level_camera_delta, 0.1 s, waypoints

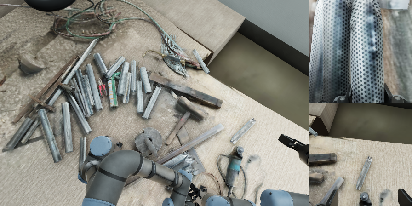R 552 713 84, 22 86 46, 89 1 -45, 87. L 140 1229 -108, -16 85 50, 53 50 -68, 46. Camera 1258, 0 95 33, 100 0 0

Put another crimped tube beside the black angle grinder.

L504498495497500497460
